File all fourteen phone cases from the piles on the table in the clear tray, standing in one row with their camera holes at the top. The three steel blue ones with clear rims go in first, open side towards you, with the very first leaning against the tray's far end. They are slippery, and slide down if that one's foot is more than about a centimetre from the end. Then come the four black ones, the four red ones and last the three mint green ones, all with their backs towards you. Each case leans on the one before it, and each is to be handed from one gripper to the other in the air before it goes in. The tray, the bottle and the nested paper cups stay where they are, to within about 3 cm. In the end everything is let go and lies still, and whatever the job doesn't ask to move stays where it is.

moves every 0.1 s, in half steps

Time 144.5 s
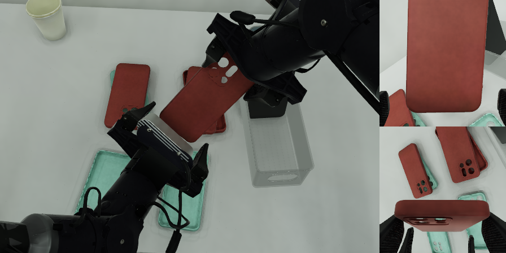C560 R516615339463587533578549460072 L498634331538537585579534449098

R512490529511488487490 L487516557446510478500
R519488537514486481490 L486504551448510478500
R526488542518484478490 L488498545450512480500
R535492541520482472490 L491492541450512480500
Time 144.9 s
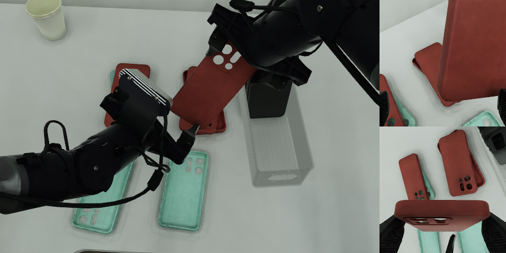C560 R518614344467587536583545467072 L495637340545554572580512441098

R540492545521480468490 L499490536448512482500
R543494541521480466490 L503492534447510486500
R547496536519478466490 L501500532445508492500
R551500530519478466490 L485516535440500503500
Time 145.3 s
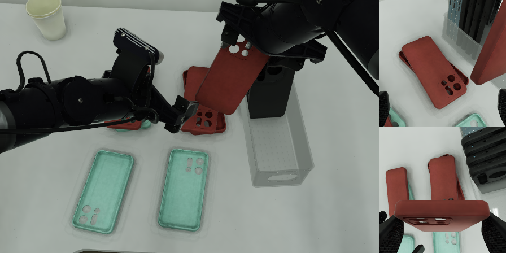C560 R524614351477588542592534481072 L495636347554566552577487438098

R552500526519478464490 L473524536439496511500
R552502520517480464490 L451532542440482521500
R549506514517480466490 L436536547442472529500
R547508506516480471490 L418538549449460536500
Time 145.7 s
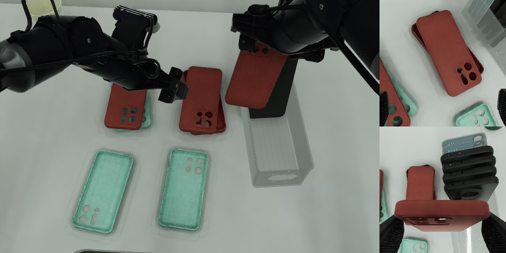C560 R533617354489588546599515495072 L489641356541586530585476453098

R542504503516482473490 L408536552453454542500
R536496499514484477490 L409528546463450539500
R530494498512486481490 L413522539473450536500
R524492498511488485490 L430512526482460530500
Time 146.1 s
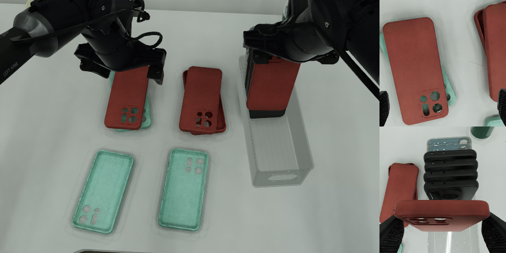C560 R539619353495587549600504503072 L476647365515597521597489481098

R520492498511490489490 L443506519488468523500
R512490499509492493490 L463500509493482515500
R508488501508494495490 L478496502495490506500
R504486502506496498490 L488496499496496502500
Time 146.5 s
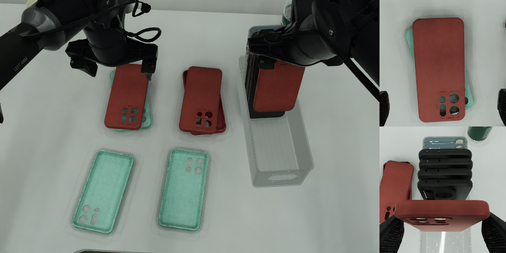C560 R540619352496586550600501506072 L471648367505598519599496490098

R504486502506496498490 L490494499
R504486502506498498490 L492494499
R504486502506498498490 L492494497
R502490502 L494496498
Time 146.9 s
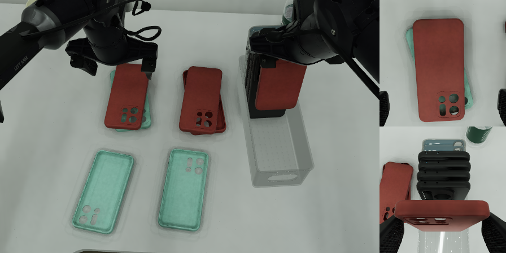C560 R541618353497586552600500506072 L471647367505598519599496491098

R500494502 L496498498
hold
hold
hold
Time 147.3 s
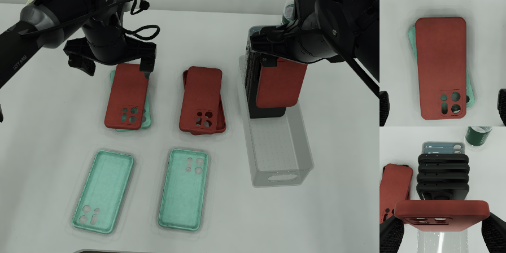C560 R541617353497585552600499507072 L470647366505598518600497491098

hold
R500516500 L502508502
R500532500 L502516502496500500500
R500554502 L502532504494500502500
R500568504 L502544506492500505500
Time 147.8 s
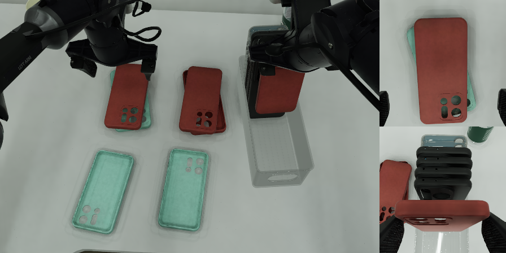C560 R541622353497585553600499508072 L470649367504598517600497491098

R499572508 L502554506490500505500
R499570510 L502558506490500505500
R499554508 L502542502492500503500
R501548508 L502536502
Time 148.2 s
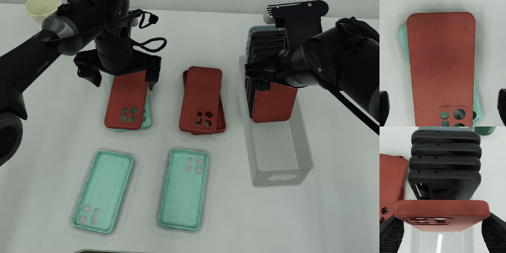C560 R541631353496584553600499509072 L471658368502599512600499491098

R501544508 L502532502
R501540508 L502526504
R503538510 L502528502
R503534510 L502528502
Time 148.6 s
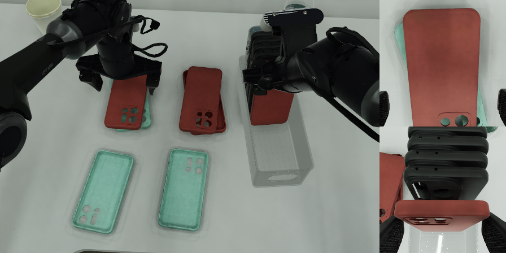C560 R540636354496584554600499509072 L471662368501599510600500491098

R503530510494504500490 L502526502
R503528510494504500490 L502524502
R503524510492504501490 L500524502
R501516512494502500490 L500520502
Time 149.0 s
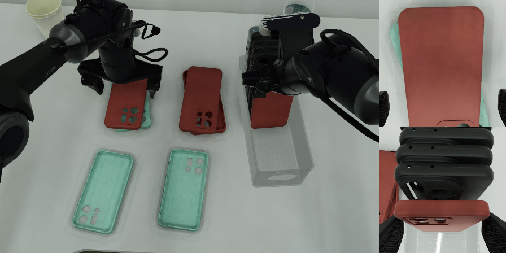C560 R541639355497585552600499508072 L471665368501599510600500491098

R501510512494502500490 L500520502
R501510508494502500490 L502520502
R500510504494504500490 L502516500
R500510502494504500490 L502512500
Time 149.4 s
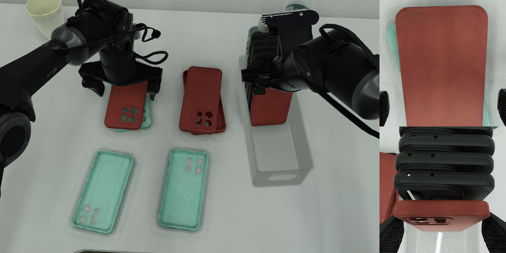C560 R541639357497586552600498508072 L471667368501599510600500491098

R500510502494504502490 L502508500
R500510502 L502506500
R500508500 L500506500
R502506500 L500506500
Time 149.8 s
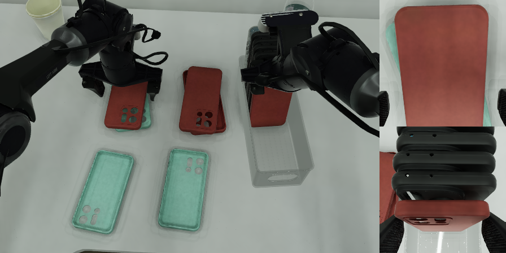C560 R541640357497586551600499507072 L471667368501599510600500491098

R502504500 L502506500
hold
hold
hold
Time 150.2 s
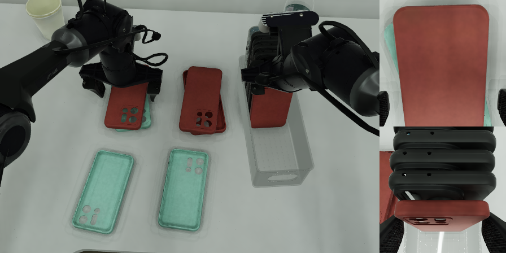C560 R541641357497587550600500507072 L471668368502599511600499491098

hold
R500500500500500500529 L500500500500500500464
R500500500500498500529 L500500500500500500464
R500500500500498498519 L500500500500500500477
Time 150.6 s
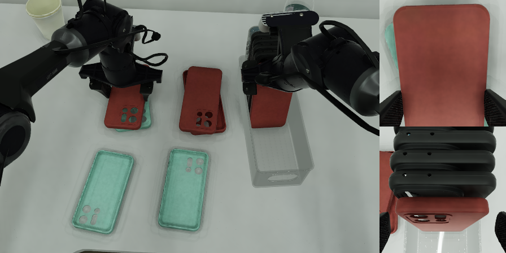C560 R541641357497587550600500507098 L470668368501599511600499491071

L500500500500500500491
L500500500500500500491
L500500500500500500491
hold
R499486490 L500482500
R501472482 L500464500
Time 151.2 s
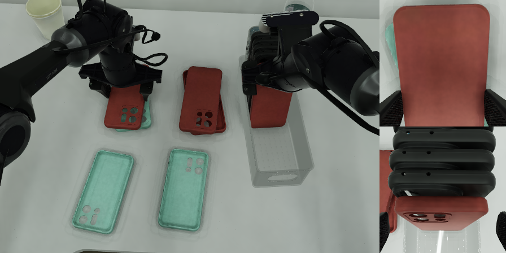C560 R541641357497587549600499507099 L470668368501599511600499491071

R496454470499510508500 L513444493501484492490
R491436461499518516500 L527426486505470484490
R479446462496534530500 L542424476506454475490
R469464464491546541500 L555434465504446470490
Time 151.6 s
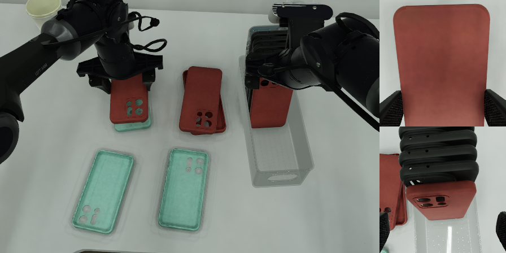C560 R540633352496588548600507495099 L473659366507599513599492510071

R463478469488554547500 L563448459501440466490
R461482469486556549500 L565452459501438464490
R462480473486558549500 L561452459499436462490
R460478473486558549500 L559452461497436462490
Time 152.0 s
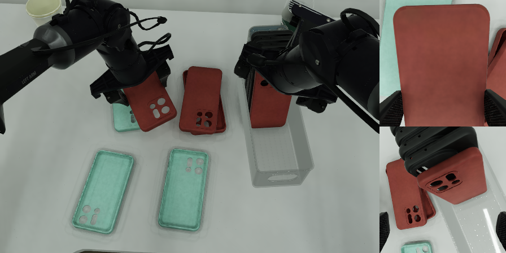C560 R535632347489589543588529463099 L482653359519597518586475544071

R458478473484558547500 L555452459495436460490
R458478473482556548500 L553454458493436460490
R458480471480556548500 L549454456491436459490
R458480471480556548500 L546454454489436459490
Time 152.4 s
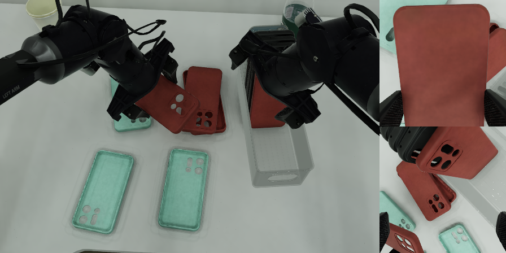C560 R529630344480590539562542434099 L489648352530593523557463573071

R456480472478556546500 L542454454487438459490
R453480470476556544500 L540456455485438459490
R451482470473554542500 L535460459485444461490
R449480470473554542500 L529462462485448463490
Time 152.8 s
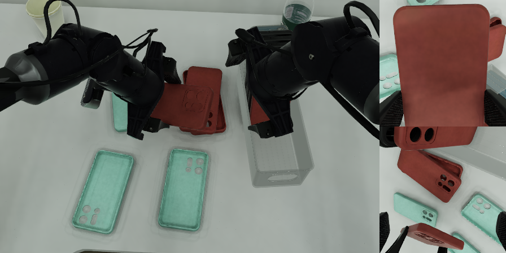C560 R522629340472590535527542413099 L494643345540588527520463591071

R442486477475548538500 L522468470488460471490
R436494481477544534500 L518472476490470477490
R435508491484528523500 L513478487497484486490
R436524499491514513500 L511484491499494492490
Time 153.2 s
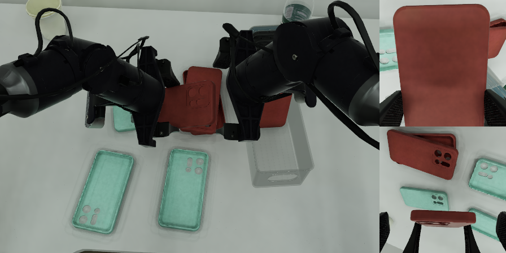C560 R514627338466588532502535406099 L495641342544585529501467594071

R446526506497506506500 L510486495
R454520508 L508486495
R470510506 L508486495
R484504505 L508488495
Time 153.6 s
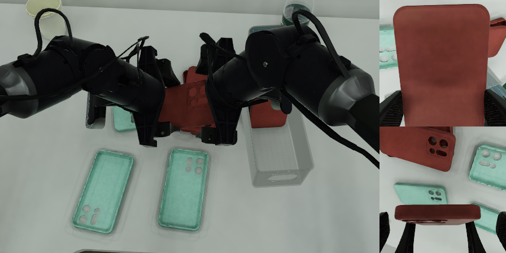C560 R507632338465588531499532405099 L496640342544585530500467594071

R492500503 L506490496
R494498502 L504492498
R494498502 L502496500
R494498502
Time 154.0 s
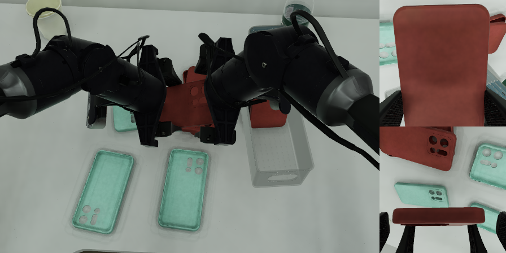C560 R507632339465588531499533406099 L496639341545584530500467594071

R496498502
hold
hold
hold
hold
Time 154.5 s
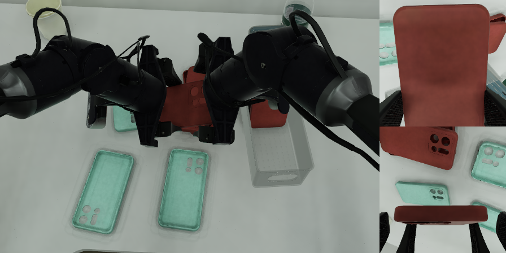C560 R506632339464588532499533406099 L496639341545584530500466594071

R500500500500498500464
R500500500500498500464
R500500500500498500478
R500500498500498500491
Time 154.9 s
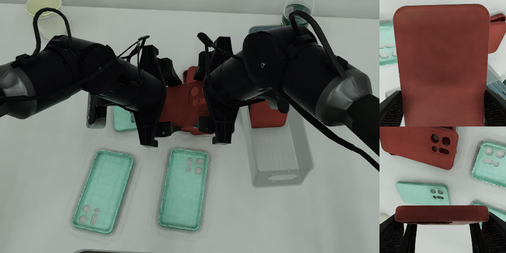C560 R506632339464588532499533406072 L496639341545584530500466594071

R500500498500500500491
R500502498500500500491
L500500500500500500528
L500498500500500500528
L492486495500500500519
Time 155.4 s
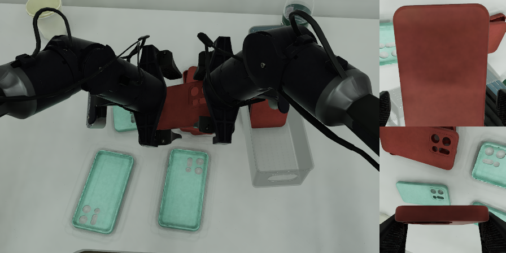C560 R506632339464588532499534406072 L496639341545584530500466594097

L483472489
L473466484505508508500
L462468481507514517500
R513490491504492496490 L469494490515528535500
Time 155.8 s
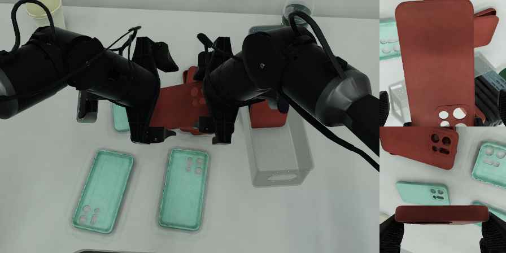C560 R506632339464588532500534406072 L494633340545584532505462593098

R527480484507484489490 L478518502524538546500
R550462472516468481490 L493532511528546552500
R569448462524454472490 L497542516528548554500
R583448461527446464490 L498546520529548556500
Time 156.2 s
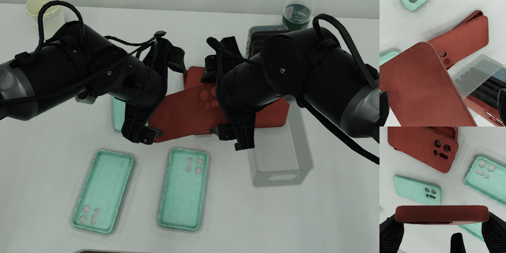C560 R512626334466588533521541411072 L494635342532588537537453580098

R589452465527442458490 L494544525531546556500
R586458475526440456490 L492544529533548556500
R581464483526438454490 L492542531532548554500
R574470496524438452490 L495538533532548554500
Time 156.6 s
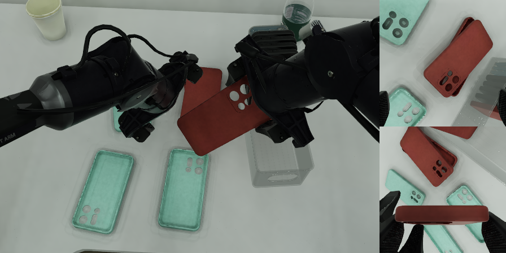C560 R524620330474589537558545432072 L493641346517587545569456557098

R569472504522438452490 L499534534532550552500
R564476519520438450490 L505530534532552550500
R559472533520438452490 L509530531532552550500
R552474550520438450490 L512532527530554548500
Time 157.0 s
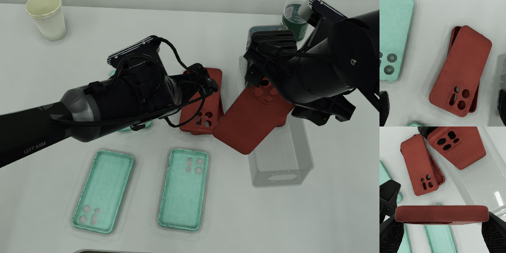C560 R532617332482590539585534459072 L494644350510583555589468532098

R549484562516440451490 L514534523528554548500
R544498571512444451490 L511536515524552546500
R540504575508448455490 L511536511522548542500
R531504564507460463490 L509530507517538535500
